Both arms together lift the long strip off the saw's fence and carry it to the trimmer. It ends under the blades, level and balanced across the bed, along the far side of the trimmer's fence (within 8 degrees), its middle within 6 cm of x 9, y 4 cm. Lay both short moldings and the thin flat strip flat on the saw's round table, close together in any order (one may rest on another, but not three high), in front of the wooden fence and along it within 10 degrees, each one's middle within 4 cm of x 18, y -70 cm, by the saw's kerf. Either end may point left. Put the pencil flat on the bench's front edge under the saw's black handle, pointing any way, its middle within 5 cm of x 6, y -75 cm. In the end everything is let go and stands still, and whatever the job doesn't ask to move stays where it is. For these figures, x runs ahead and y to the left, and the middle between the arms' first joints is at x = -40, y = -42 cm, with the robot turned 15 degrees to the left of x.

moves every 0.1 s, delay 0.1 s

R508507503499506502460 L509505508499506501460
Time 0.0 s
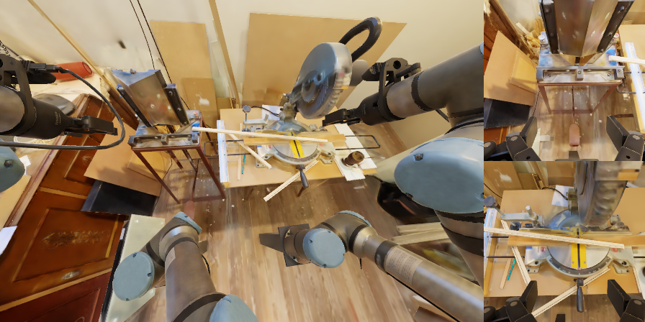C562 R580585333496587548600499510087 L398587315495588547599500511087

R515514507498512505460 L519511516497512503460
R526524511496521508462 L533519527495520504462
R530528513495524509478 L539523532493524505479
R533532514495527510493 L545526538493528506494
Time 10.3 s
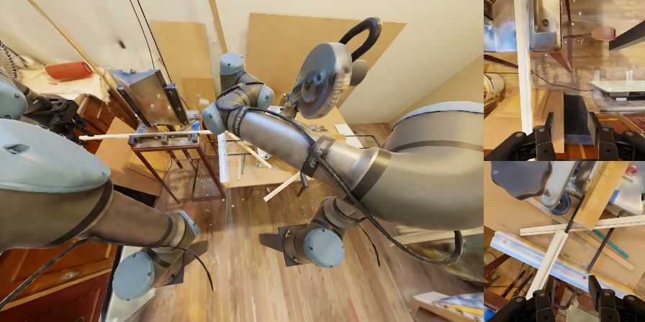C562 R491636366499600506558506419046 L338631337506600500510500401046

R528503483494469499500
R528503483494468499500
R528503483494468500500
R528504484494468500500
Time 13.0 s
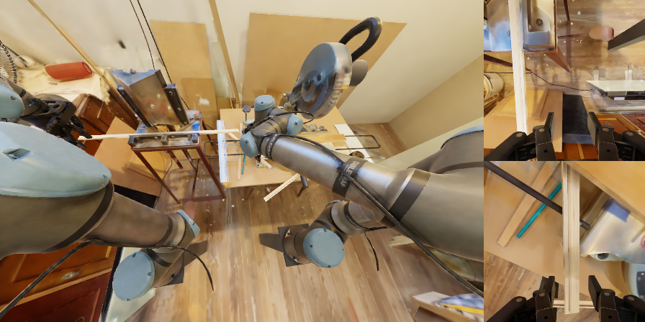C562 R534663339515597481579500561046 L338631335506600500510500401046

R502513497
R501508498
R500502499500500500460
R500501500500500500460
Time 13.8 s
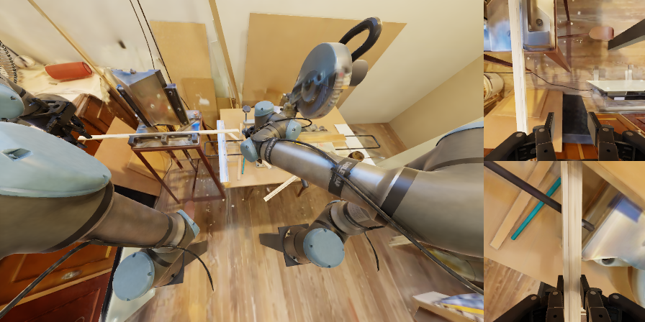C562 R534668338514597481579500561022 L338631335506600500510500401046

R501500499500500500478
R506497493
R511494486
R515487480497500500490
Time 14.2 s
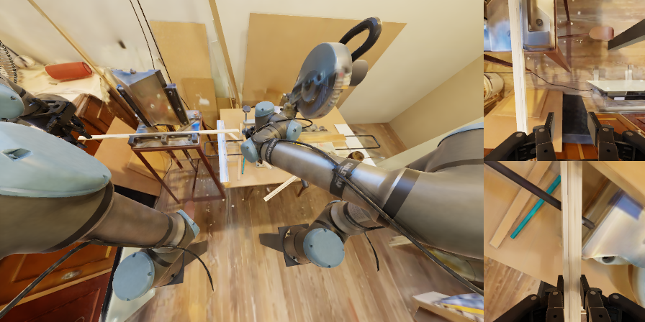C562 R536668337515597481579500561022 L338631335506600500510500401046

R516482479495500499490
R516478478492500499490
R514476478492500499490
R512474476491500499490
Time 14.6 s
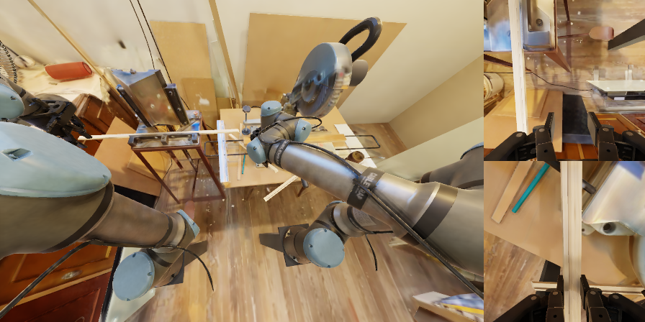C562 R541662329516595474579503561022 L338631335506600500510500401046

R510473475492500499490
R507470472493501499490
R505468470493501499490
R501465465494502500490
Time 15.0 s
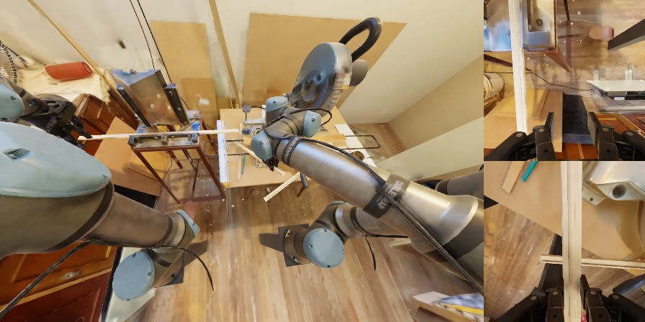C562 R545652319517592464580508560022 L338631335506600500510500401046

R498463462494503500490
R495459455496506500490
R494456450496508500490
R493456444498513499490
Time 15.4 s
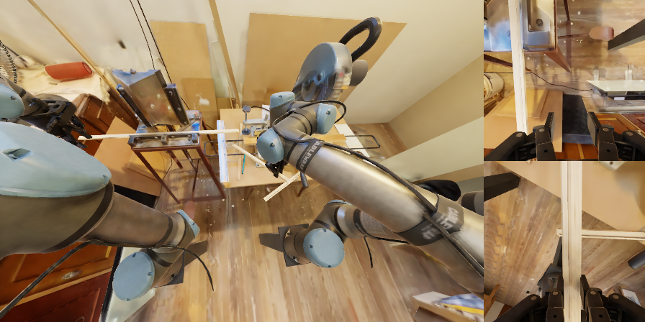C562 R544638304516589457583512555022 L338631335506600500510500401046

R494459441499517499490
R496468449501521497490
R499476460503522497490
R502486480505522495490
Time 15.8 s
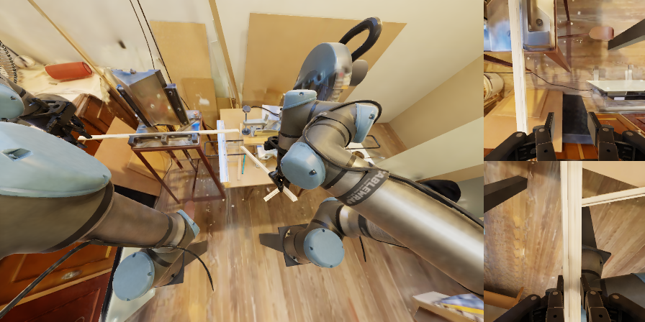C562 R542625285508588454593510536022 L338631335506600500510500401046

R504492492506522496490
R504499506505522495490
R505502511505523495490
R505507520505524495490
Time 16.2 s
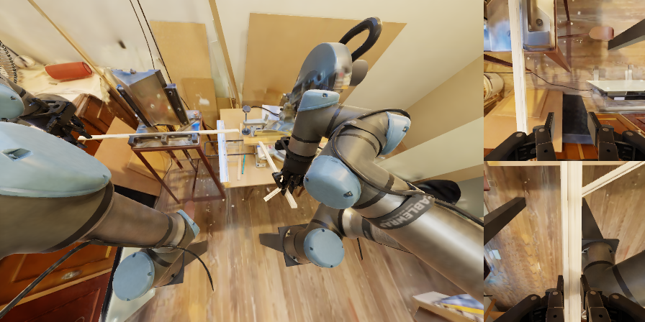C562 R543622282501591458600503509022 L338631335506600500510500401046

R505510524506525495490
R505513530506525495490
R505514532505524494490
R505516538505524494490
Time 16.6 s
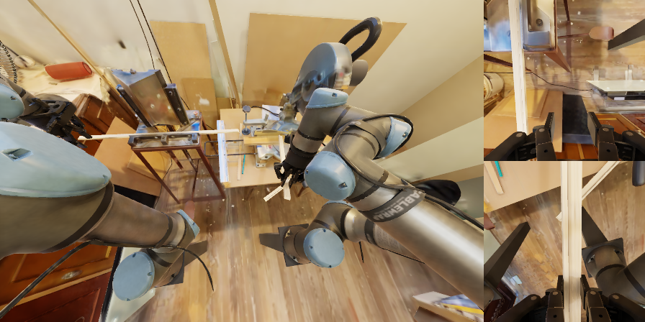C562 R545625290496593464598498482022 L338631335506600500510500401046

R505516541505525494490
R504519548506526494490
R505520553507527494490
R504524560508529494490
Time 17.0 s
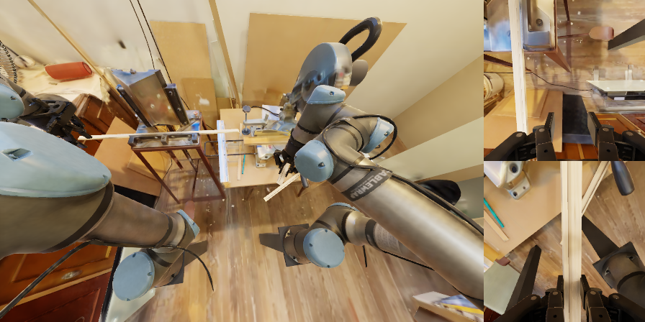C562 R547632307493596474585492448022 L338631335506600500510500401046

R505524563508531494490
R505526566507531493490
R505526567507531493490
R505528569508531494490
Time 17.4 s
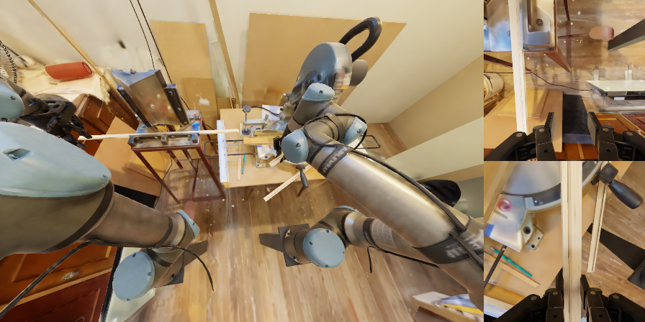C562 R549641330493599486559492419022 L338631335506600500510500401046

R505530568508532494490
R505532560507528495490
R504534553505524495490
R503532536504516497490
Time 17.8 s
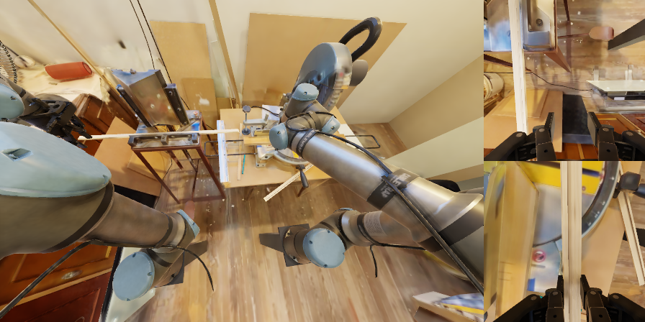C562 R551653353497600496524497403022 L338631335506600500510500401046

R501529525502511498490
R501525511502505499490
R501524507501503499490
R501521503
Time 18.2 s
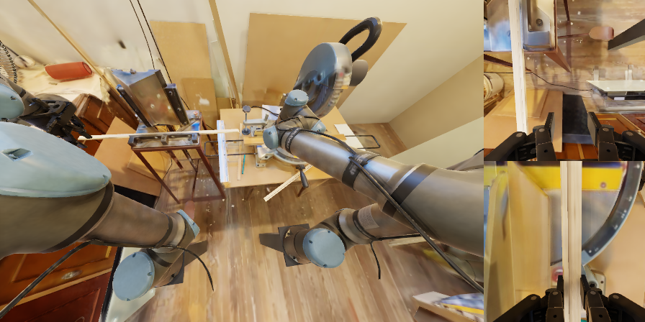C562 R552663361500600500511500401022 L338631335506600500510500401046

R500519502
R500512500
R500506500
R500501500500500500514
